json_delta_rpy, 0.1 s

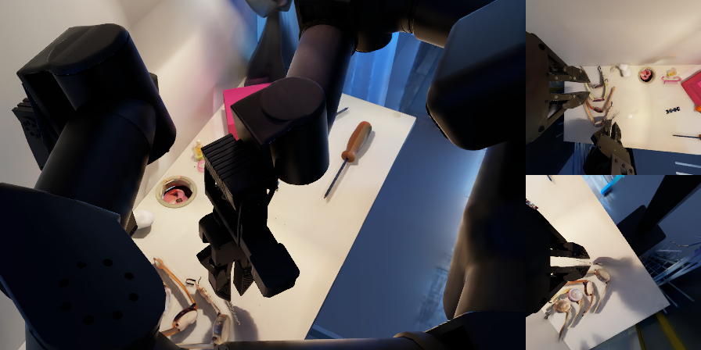R 332 88 48, 4 7 -100, 56 83 8, 16. L 481 146 164, 0 0 -100, -100 0 0, 22. Camera 83 448 818, 31 -57 -76, -88 -47 -1

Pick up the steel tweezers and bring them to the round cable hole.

{"right": {"position": {"x": -0.5, "y": 0.2, "z": -3.2}}, "left": {"grip": 0.20}}
